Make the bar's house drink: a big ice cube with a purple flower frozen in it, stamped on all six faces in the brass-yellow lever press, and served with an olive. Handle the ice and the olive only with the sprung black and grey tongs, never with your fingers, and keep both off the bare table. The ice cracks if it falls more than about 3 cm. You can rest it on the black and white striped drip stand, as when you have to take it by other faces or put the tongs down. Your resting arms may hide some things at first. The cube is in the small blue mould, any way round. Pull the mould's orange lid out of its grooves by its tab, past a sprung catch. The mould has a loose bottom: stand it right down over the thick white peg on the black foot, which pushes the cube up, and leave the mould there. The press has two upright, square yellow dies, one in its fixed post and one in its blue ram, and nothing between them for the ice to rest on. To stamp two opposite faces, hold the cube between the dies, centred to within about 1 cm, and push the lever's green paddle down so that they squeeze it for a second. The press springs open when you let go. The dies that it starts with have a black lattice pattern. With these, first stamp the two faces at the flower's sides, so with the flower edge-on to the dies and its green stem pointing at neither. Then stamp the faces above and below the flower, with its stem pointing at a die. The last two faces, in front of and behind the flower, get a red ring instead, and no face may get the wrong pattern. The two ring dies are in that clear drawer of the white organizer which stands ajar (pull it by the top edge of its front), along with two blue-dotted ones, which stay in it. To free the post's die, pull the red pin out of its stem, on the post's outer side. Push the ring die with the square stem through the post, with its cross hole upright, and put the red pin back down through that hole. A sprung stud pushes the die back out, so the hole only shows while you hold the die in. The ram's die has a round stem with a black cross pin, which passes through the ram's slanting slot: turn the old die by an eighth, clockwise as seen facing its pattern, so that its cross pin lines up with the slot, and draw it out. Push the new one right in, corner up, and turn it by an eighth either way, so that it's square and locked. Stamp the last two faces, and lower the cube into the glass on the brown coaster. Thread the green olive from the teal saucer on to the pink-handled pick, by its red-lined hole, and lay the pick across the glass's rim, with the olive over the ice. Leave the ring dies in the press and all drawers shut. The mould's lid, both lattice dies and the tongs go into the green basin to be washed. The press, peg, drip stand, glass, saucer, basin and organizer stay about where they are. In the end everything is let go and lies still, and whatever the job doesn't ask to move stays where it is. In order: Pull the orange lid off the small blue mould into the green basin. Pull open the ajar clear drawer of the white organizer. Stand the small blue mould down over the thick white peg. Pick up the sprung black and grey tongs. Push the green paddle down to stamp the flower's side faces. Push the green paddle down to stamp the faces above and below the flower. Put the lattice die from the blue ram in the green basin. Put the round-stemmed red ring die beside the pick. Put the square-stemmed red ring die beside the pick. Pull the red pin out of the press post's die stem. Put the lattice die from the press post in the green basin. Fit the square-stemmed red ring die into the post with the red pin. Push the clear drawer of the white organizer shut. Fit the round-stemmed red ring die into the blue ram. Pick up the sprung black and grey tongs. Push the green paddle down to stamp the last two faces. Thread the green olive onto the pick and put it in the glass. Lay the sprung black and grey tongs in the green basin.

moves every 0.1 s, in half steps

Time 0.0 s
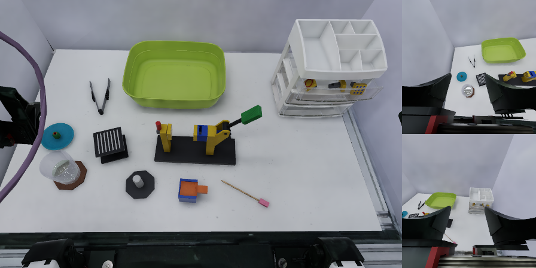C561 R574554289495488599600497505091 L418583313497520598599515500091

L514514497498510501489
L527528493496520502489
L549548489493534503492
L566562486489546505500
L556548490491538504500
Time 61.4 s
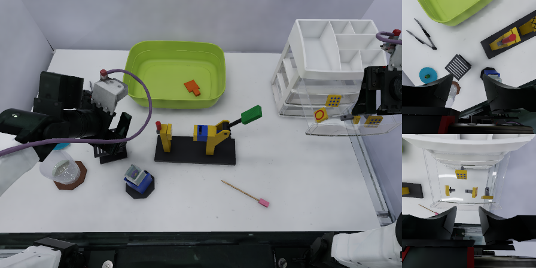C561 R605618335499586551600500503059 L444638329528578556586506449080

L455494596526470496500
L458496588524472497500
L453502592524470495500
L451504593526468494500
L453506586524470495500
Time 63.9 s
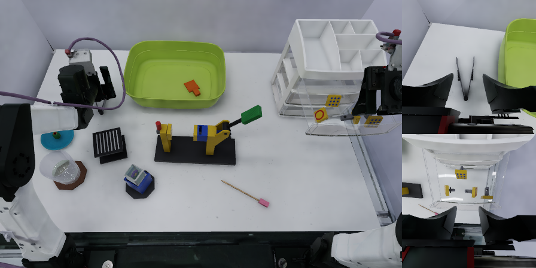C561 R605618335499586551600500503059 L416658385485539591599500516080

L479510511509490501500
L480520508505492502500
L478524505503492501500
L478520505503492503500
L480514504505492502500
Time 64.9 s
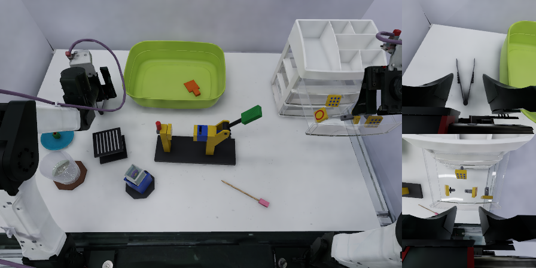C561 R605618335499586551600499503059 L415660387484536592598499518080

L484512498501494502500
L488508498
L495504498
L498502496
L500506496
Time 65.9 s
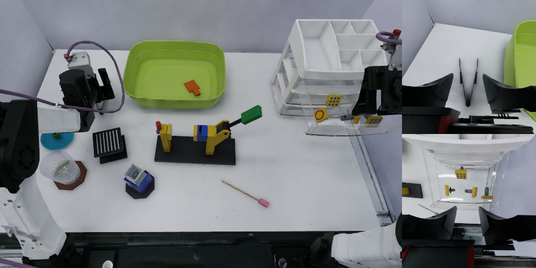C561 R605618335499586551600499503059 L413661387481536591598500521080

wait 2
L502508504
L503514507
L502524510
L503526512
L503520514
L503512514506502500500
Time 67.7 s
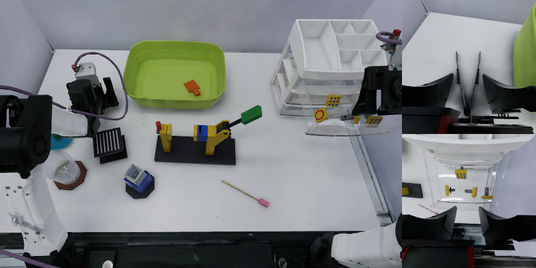C561 R605618335499586551600499503059 L412672388481536591598500521080

L502498504
hold
hold
hold
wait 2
L501500502500500500469
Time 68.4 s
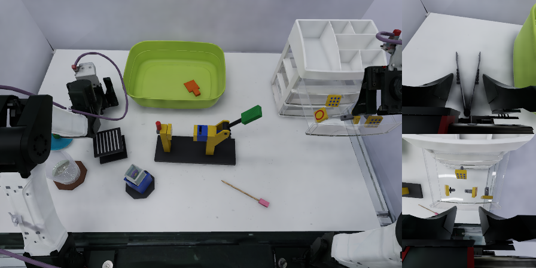C561 R605618335499586551600499503059 L412672388481536591598500521077

L501500502500500500469
L501500502500500500477
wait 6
L501488502
L498478501
L498458501
L498438501
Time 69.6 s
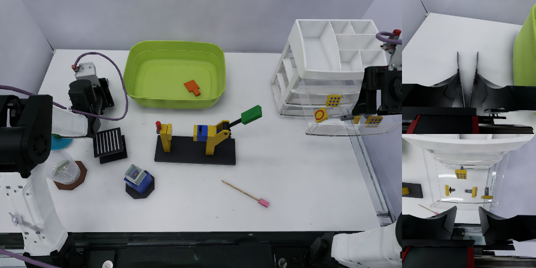C561 R605618334499586551600499503059 L412673388481537591598500521051

L508408493496502502500
L517380484494506502500
L528352463489512505500
L541344440481516506500
L553360412468522506500
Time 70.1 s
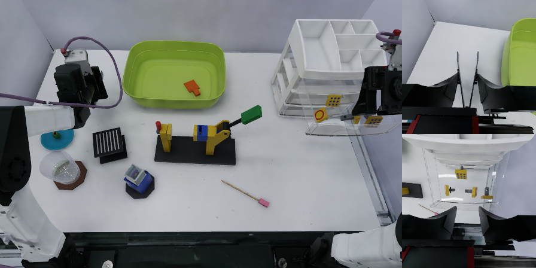C561 R605618334499586551600499503059 L413654382482542589598502519051

L564386392458528508500
L568426386452530509500
L563458384449528508500
L554478388451524507500
L549482387451524507500
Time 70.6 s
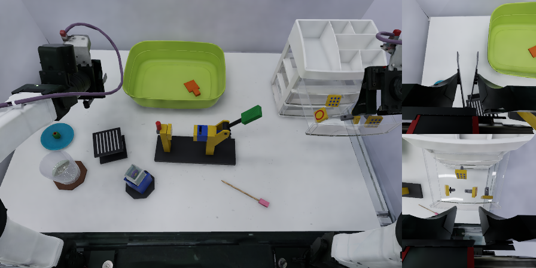C561 R605618334499586551600499503059 L423640366492560579600508505051

L549474387455524507500
L547464397462524507500
L548462394464524506500
L548464390464524506500
L545468393464522506500
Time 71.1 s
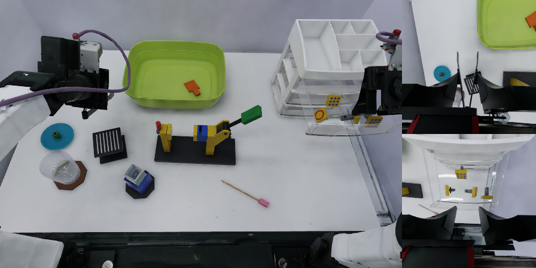C561 R605618334499586551600499503059 L430636351497576565599511491051

L546470389464522506500
L545470387462524507500
L539474389464522506500
L539472387464522506500
L539474383462522507500
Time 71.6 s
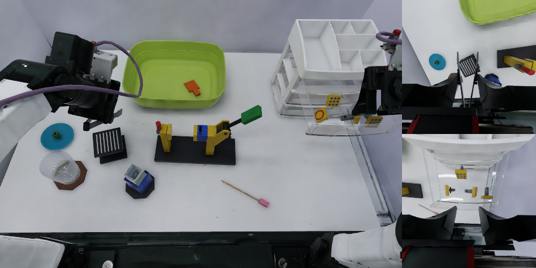C561 R605618334499586551600499503059 L438633337501587548597511478051

L534474387464520506500
L537474384464522506500
L533476379461520505500
L531476384464518506500
L532474381463518504500
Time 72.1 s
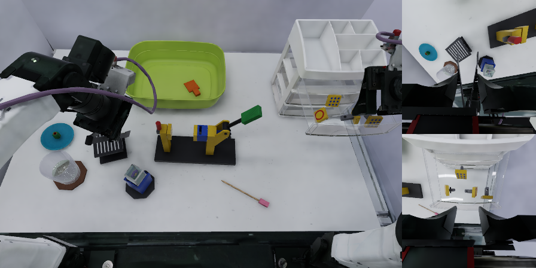C561 R605618334499586551600499503059 L445631322503595531593509464051

L530476378461518505500
L528478383461516505500
L525480386462514507500
L521484397464512506500
L516488407466510507500
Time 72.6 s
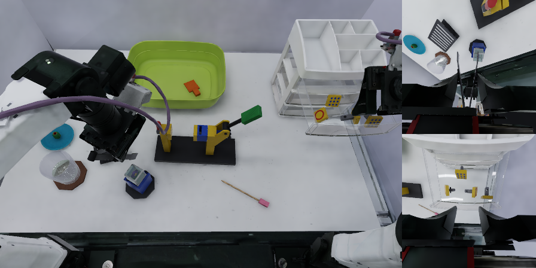C561 R605618334499586551600499503059 L452628308503599515588504453051

L512492417470508506500
L507492428473506507500
L502490441478502505500
L500496452483502505500
L498502462484500504500
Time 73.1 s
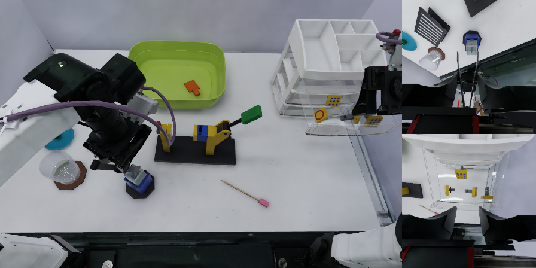C561 R605618334499586551600499503059 L454628302502600507586501450051

L499508466486502503500
L500512468484502504500
L500518468485502506500
L501520470485502506500
L501516470487502505500
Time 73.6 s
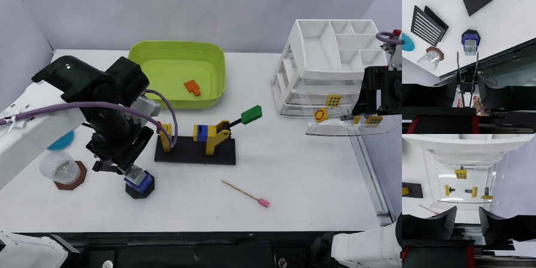C561 R605618334499586551600499503059 L455630302502600504586501449051

L497510471489502505500
L497506471490500502500
L494504470491500504500
L494504470491500504500
L494502470491502504500
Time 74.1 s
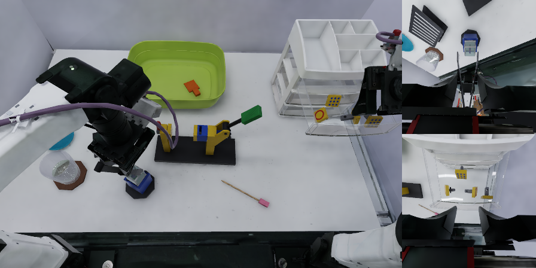C561 R605618334499586551600499503059 L456631301501600504586501449051

L495500472491502504500
L495496476492500501500
L493494483
L493496488
L495496493
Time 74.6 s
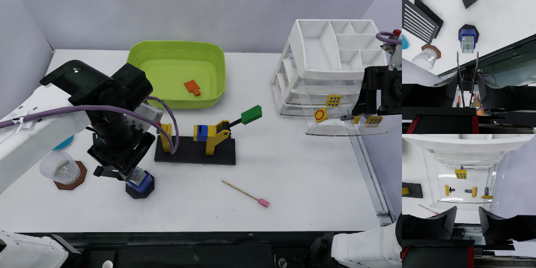C561 R605618334499586551600499503059 L455632298500600500586499449051

L497496497
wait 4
L501508508
L500514511496500502500
L502524514
L502532516
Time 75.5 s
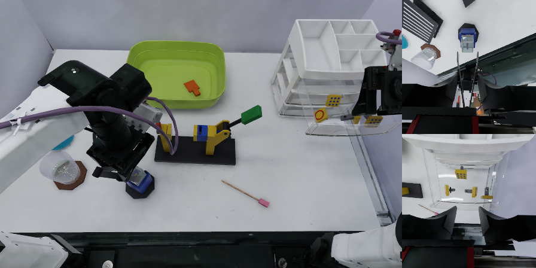C561 R605618334499586551600499503059 L455632298500600499586499449051

L504540520
L507546523
L508536525
L507534523499500498500
L506532521
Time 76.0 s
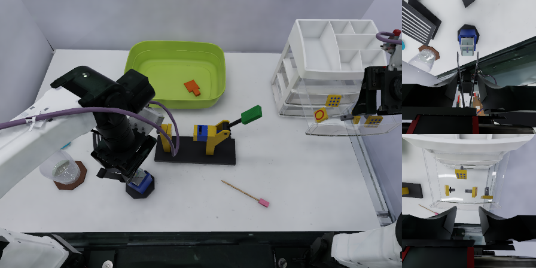C561 R605618334499586551600499503059 L455636299500600497586499450051

L506534519498500501500
L505530517
L505530517
L504532516498502501500
L502532514
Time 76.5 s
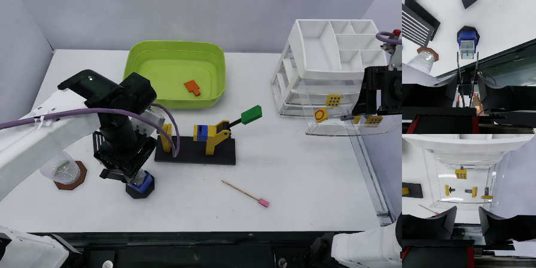C561 R605618334499586551600499503059 L456639299499600496586499450051

L502528514
L504522516
L504518516
L502516514
L502516514
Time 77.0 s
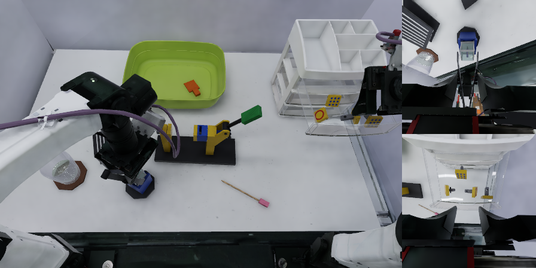C561 R605618334499586551600499503059 L456640299499600496586499450051

L502516514
L501514513
L501510508
L501504502
hold
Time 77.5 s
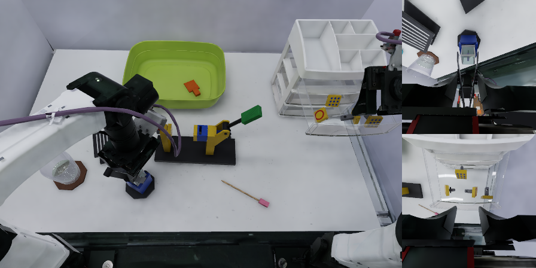C561 R605618334499586551600499503059 L456642301499600496586499449051

hold
hold
hold
L499498498498500501460
L499498498498500501460
L499498498498500501460
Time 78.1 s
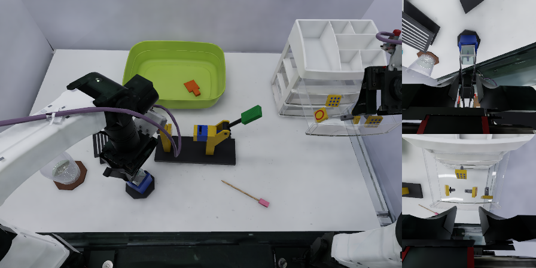C561 R605618334499586551600499503059 L456642301499600496586498449042

L499498498498500501460
L499498498498500501460
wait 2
L501480502
L501464502
L512446508503512503490
L523434514508522503490
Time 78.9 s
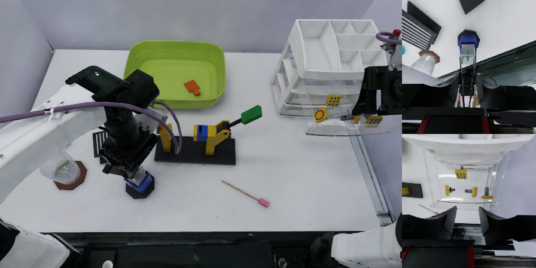C561 R605618334499586551600499503059 L457638302500600496585498448042

L534434519511536506490
L539442521515546511490
L535446523516550513490
L531448528519552516490
L529446534523552514490
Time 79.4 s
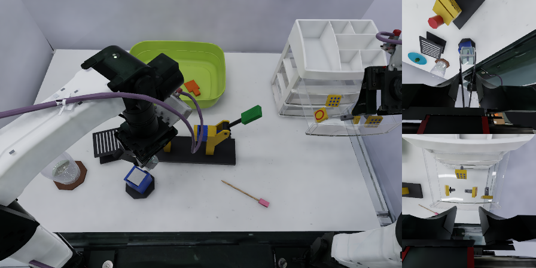C561 R605618334499586551600499503059 L467629307498600503569504428042

L529446536527552513490
L531448535528552510490
L532448537530550510490
L533450538532550509490
L536452541533552508490
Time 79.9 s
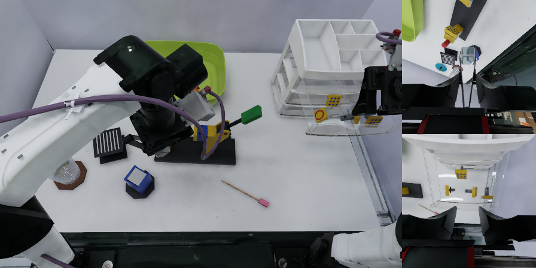C561 R605618334499586551600499503059 L474621312498599516544515412042

L538456545532552509490
L543458547532552511490
L547466552529552514490
L549474551528554517490
L544488551520548518490
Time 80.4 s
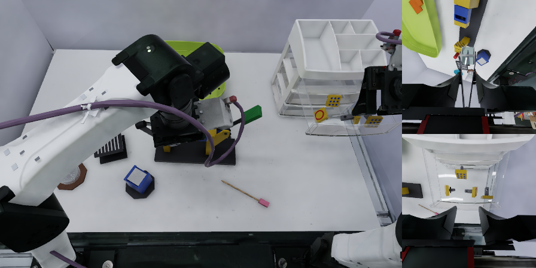C561 R605618334499586551600499503059 L482618317498597526514526404042

L534498547515540516490
L529500544514530514490
L519496536513522510490
L515490533513514506490
L510486530513510501490
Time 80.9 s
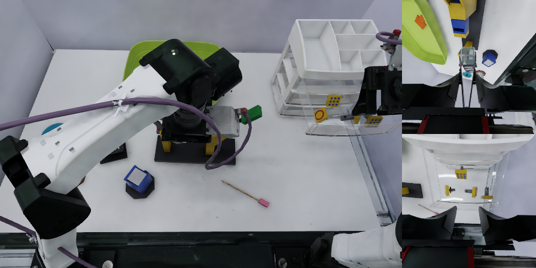C561 R605618334499586551600499503059 L486622322495597525496525403042

L505488528511506500490
L505492528508504499490
L504496531508502499490
L504496531507500497490
L503492524507498497490
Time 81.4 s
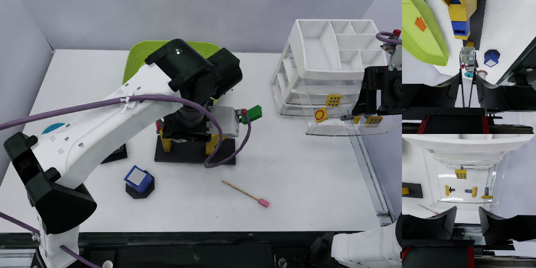C561 R605618334499586551600499503059 L486624324494597524493523403042

L506486519509498494490
L507482517510500494490
L505482513510500494490
L505482513510500494490
L505482513510500494490
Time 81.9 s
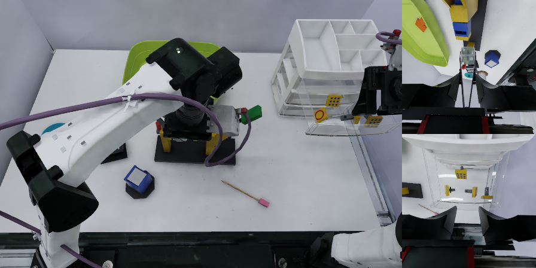C561 R605618334499586551600499503059 L486624325494597524493523403042

L503482512509498496490
L502484510509498496490
L499484507507498497490
L496490506
L494492502
